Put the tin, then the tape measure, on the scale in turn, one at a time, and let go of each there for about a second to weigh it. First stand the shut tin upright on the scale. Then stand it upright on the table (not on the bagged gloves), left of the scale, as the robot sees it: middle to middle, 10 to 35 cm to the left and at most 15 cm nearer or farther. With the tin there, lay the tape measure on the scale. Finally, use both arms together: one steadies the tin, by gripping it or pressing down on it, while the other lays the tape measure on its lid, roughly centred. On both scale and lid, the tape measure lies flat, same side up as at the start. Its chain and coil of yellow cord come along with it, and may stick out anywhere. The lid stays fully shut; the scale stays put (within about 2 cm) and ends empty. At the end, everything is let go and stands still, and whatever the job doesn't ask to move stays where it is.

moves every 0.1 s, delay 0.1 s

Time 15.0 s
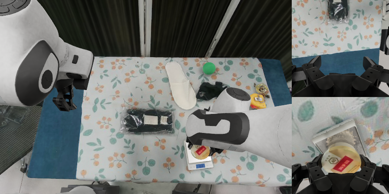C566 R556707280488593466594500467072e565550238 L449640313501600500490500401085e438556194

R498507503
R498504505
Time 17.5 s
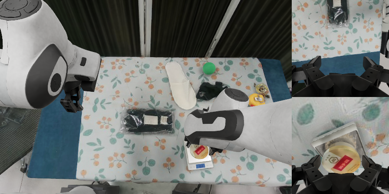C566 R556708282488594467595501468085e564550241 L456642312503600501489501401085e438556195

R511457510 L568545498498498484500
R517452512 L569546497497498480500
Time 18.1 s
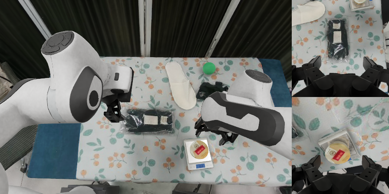C566 R565692291484594470592503461085e570548227 L487659309533594498491501400085e434552207

R580489548498535497500 L561548483497500472500
R580497550496539497500 L559549481498500473500
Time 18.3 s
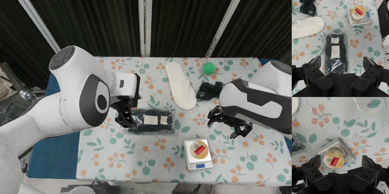C566 R576688298479594474585504447085e572548228 L498664307549587496491500400085e432550214

R578503552495542498500 L556550477498500474500
R576505553494544498500 L555550475499500474500
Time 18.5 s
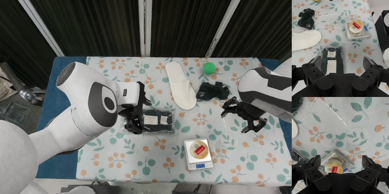C566 R588686305475595480573505432085e573549232 L508669303563578495492500400085e433549222

R576506555494544499500 L553551473499500475500
R576506555494543499500 L554550471499500474500
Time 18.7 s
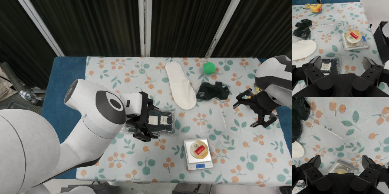C566 R599686312471594485556505417085e575551240 L516675298574567494492500400085e437548231

R575509556495540500500 L554549474499500477500
R574513555495538500500 L553549479500500480500
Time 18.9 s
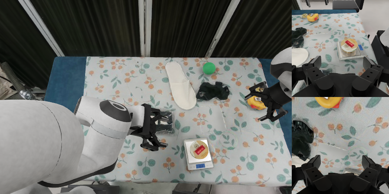C566 R611686320468594491537504407085e577553248 L524681291583556493493499400085e444548239

R564523551495531500500 L550547485501500486500
R555531546495524501500 L548546487501501490500
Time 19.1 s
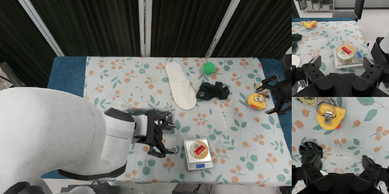C566 R621686328467594498519504402085e579557255 L531686287588546494493499400085e454551247

R535541535495515501500 L542541490501501494500
R520547526495508501500 L537536493501501496500
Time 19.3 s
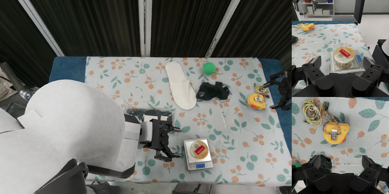C566 R630689334467594501508504400085e582561263 L538691285591542494493499400085e462554253

R506542517496505501500 L529528496
R500535511497503501500 L523522498
